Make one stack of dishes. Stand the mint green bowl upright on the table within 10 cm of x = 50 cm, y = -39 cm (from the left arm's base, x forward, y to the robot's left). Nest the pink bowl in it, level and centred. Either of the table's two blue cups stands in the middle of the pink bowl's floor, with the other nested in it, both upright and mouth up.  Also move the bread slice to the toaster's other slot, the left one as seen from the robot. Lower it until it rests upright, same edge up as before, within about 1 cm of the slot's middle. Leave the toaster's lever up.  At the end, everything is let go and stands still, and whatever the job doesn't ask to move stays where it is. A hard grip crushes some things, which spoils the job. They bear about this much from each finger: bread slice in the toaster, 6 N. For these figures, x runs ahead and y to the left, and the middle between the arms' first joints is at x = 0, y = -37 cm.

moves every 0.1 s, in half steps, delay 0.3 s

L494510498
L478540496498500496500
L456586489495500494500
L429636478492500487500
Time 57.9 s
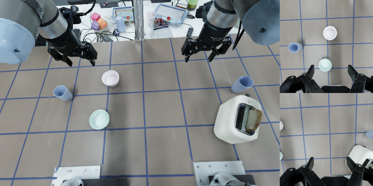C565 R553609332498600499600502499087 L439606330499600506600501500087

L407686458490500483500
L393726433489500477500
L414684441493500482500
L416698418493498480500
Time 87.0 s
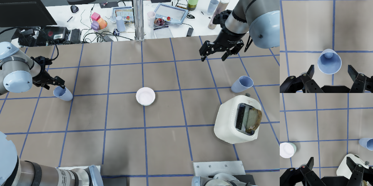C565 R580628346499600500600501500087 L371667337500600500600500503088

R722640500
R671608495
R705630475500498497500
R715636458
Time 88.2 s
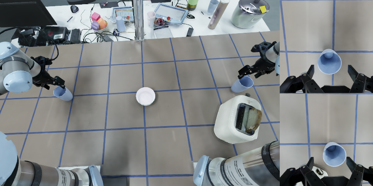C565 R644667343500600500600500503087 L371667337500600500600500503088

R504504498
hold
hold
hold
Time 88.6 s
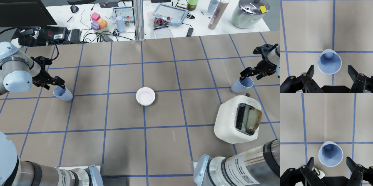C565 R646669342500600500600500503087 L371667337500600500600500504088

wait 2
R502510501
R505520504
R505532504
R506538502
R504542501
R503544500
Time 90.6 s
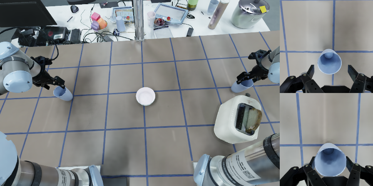C565 R647679342500600500600500503079 L371667337500600500600500503088

R500496500
R500496500
R500496500
R500496500
R499496502
R499488502
R499480502
R499458502
R497436500
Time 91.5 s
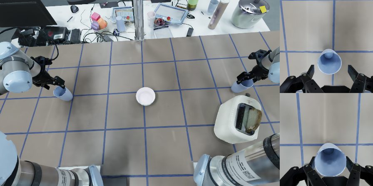C565 R647679342500600500600500503079 L371667337500600500600500503088

R480418500
R464404498
R457412498
R454424498
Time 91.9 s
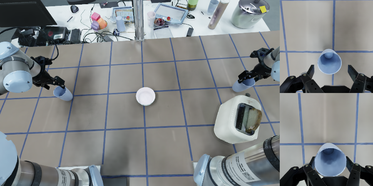C565 R647674342500600500600500503079 L371667337500600500600500503088

R466448499
R477468501
R487482500
R494492501
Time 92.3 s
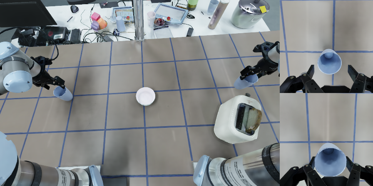C565 R642664342500600500600500503079 L371667337500600500600500503088

R499496502
hold
hold
hold
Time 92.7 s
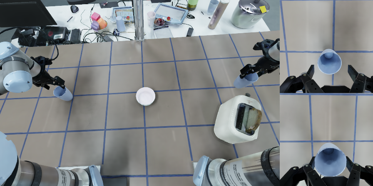C565 R640661342500600500600500503079 L371667337500600500600500503088

R502504501
R502504501
R503504500
R501504498
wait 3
R488502503
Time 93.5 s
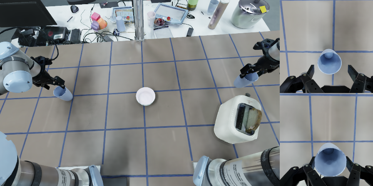C565 R640661342500600500600500503079 L371667337500600500600500503088

R454500518
R403500537
R335500557
R270498568
R302498555
R255496552
R210496541
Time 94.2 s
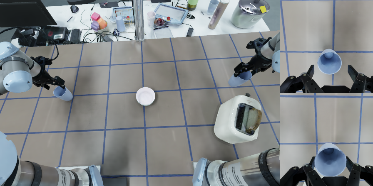C565 R630661346500600500600500503079 L371667337500600500600500503088

R260496528
R212496513
R283496503
R235496485
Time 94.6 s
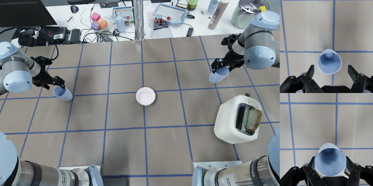C565 R602661352500600500600500503079 L371667337500600500600500503088

R296496483
R245496460
R210496434
R260496441
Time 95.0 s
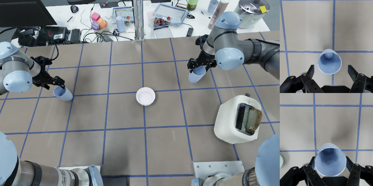C565 R572661353500600500600500503079 L371667337500600500600500503088

R240496417
R242496401
R300496417
R306496409
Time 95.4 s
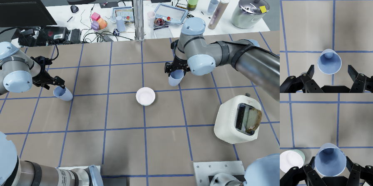C565 R541661348500600500600500503079 L371667337500600500600500503088

R334496412
R366496425
R406496445
R442496467
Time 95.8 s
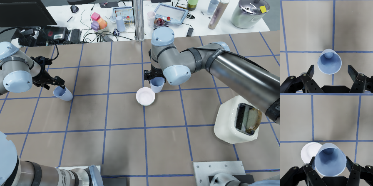C565 R515661337501600500600499503079 L371667337500600500600500503088

R469498482
R484498491
R491498496
R494498498
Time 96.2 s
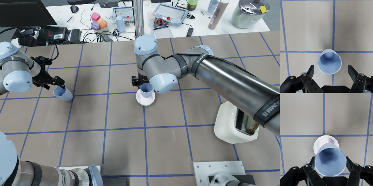C565 R502661330501600500600499503079 L371667337500600500600500503088

R496498499
hold
hold
hold
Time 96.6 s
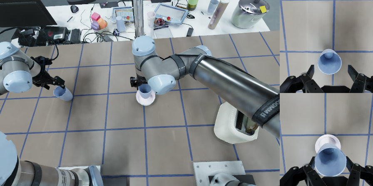C565 R501661329501600500600499503079 L371667337500600500600500503088

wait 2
R502510501
R502522501
R500532503
R502542501
R502546501
R502548501
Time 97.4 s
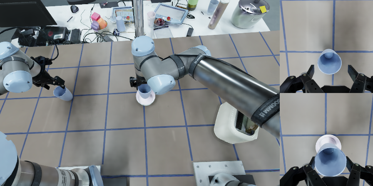C565 R500661329500600500600500503079 L371667337500600500600500503088

R503548500
R503548500
R503548500
R503548500
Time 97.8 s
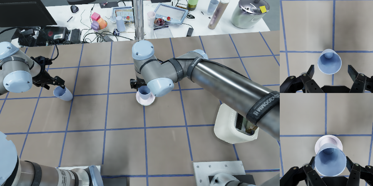C565 R500666329500600500600500503079 L371667337500600500600500503088

R503542500
R502534501
R502526501
R502518501
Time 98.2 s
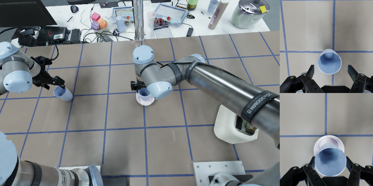C565 R500672329500600500600500503079 L371667337500600500600500503088

R503512500500500500514
R503508500500500500508
R503504500500500500508
R503504500500500500508
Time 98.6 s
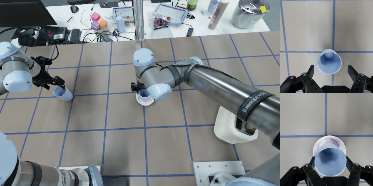C565 R500675330500600500600500503079 L371667337500600500600500503088

R503496500500500500508
R503488500
R502468501
R500450500
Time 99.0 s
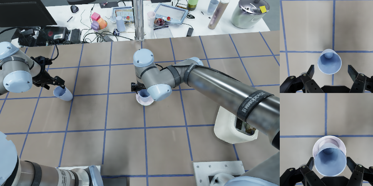C565 R500675329500600500600500503087 L371667337500600500600500503088

R510428497502500501460
R520416493502500501460
R527422490502500501460
R530432490
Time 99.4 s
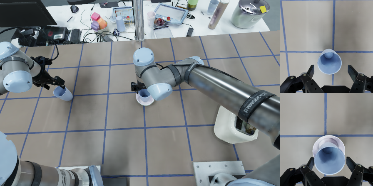C565 R501673329501600499600499503087 L371667337500600500600500503088

R522452491502500501464
R514468495500500500479
R508482496500500500491
R504490498500500500490
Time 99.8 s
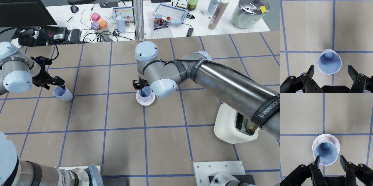C565 R503665328500600500600500503053 L371667337500600500600500503088

R503492500
R502494501
R500494500
hold
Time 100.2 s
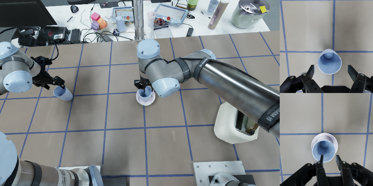C565 R505662328500600500600500503038 L371667337500600500600500503088

hold
hold
hold
hold
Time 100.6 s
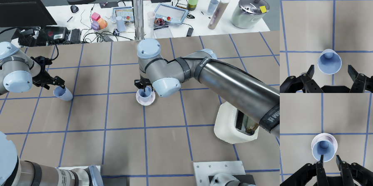C565 R505662328500600500600500503037 L371667337500600500600500503088

hold
R512498504
R546486512500504500500
R601468522500508500500
R664448527500514500500
R728430525500518500500
R694442517498516499500
R735434502498520499500
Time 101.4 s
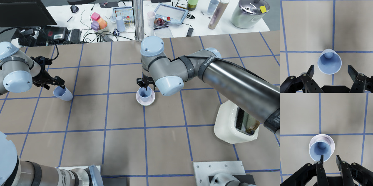C565 R512659330500600500600500501037 L371667337500600500600500503088

R767426479498524499500
R721442477498520499500
R753434451500524500500
R770432421500528500500
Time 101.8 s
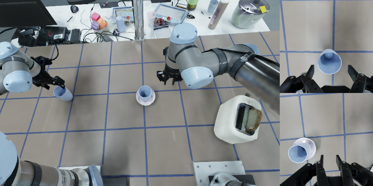C565 R535652332500600500600500494037 L371667337500600500600500503088

R717448429500522500500
R732446398498526499500
R728450370498528499500
R679464389498522499500
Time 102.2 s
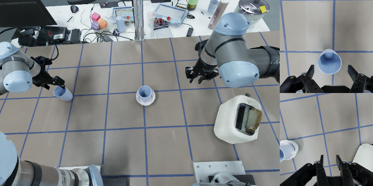C565 R566643328501600500599499484037 L371667337500600500600500503088

R679466366498526499500
R665472351498526499500
R656478337498528499500
R638484331500528500500
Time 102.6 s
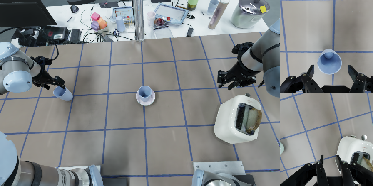C565 R593637315501600500596499474037 L371667337500600500600500503088

R611490343500526500500
R582496366500522500500
R554500401500516500500
R532502437500510500500
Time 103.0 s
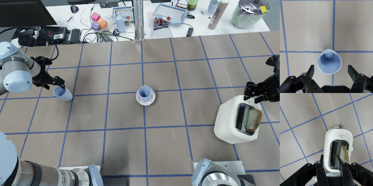C565 R612633297502600500593498463037 L371667337500600500600500503088

R517504463
R507504480
R503504490
R501504496
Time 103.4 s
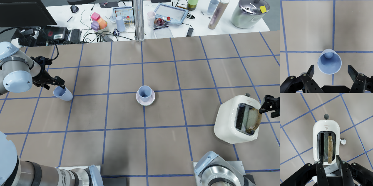C565 R620633283502600500590498456037 L371667337500600500600500503088

hold
hold
hold
hold
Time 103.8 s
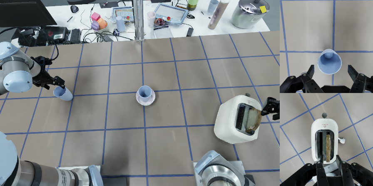C565 R621633282502600500589498455037 L371667337500600500600500503088

hold
R503510502
R506522505
R508532506500502500500
R511540506
R509542504
R506544502500504500500
R503536502
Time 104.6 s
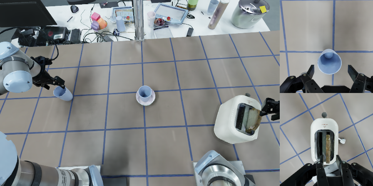C565 R621635282502600500589498455037 L371667337500600500600500503088

R502534501
R502530501
R502530501
R502524501
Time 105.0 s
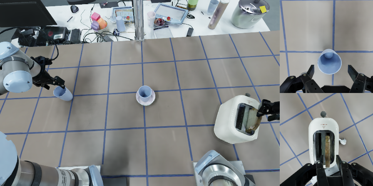C565 R622640283502600499589498454037 L371667337500600500600500503088

R502522501
R500520500
R500520500
R500520500
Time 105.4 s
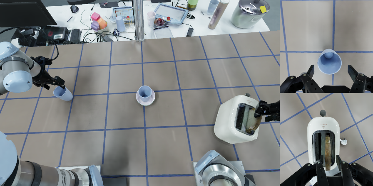C565 R622644283502600499589498454037 L371667337500600500600500503088

R500518500
R500516500
R500514500
R502514501
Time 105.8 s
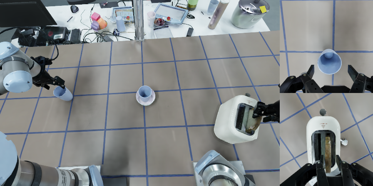C565 R622646283502600499589498454037 L371667337500600500600500503088

R502512501
R502512501
R500510500
R500510500
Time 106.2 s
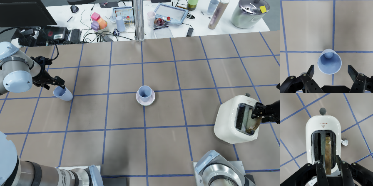C565 R622648283502600499589498454037 L371667337500600500600500503088

R500508500
R500508500
R502508501
R502508501
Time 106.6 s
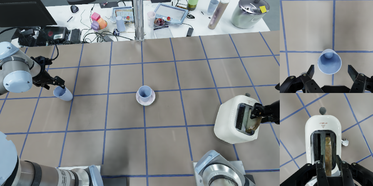C565 R622649283502600499589498454037 L371667337500600500600500503088

R502508501
R500508500
R500508500
R500506500
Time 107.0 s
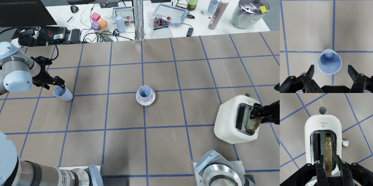C565 R622650283502600499589498454037 L371667337500600500600500503088

R499506502
R499504502
R499504502500500500470
R500502500500500500470
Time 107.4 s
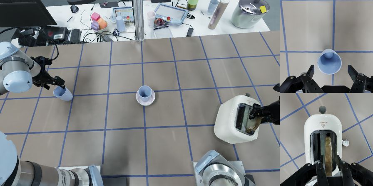C565 R622651283502600499589498454037 L371667337500600500600500503088

R500502500500500500470
hold
R502500501500500500483
hold
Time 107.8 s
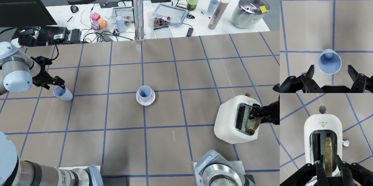C565 R622652283502600499589498454031 L371667337500600500600500503088

hold
hold
R500492500
R500486500
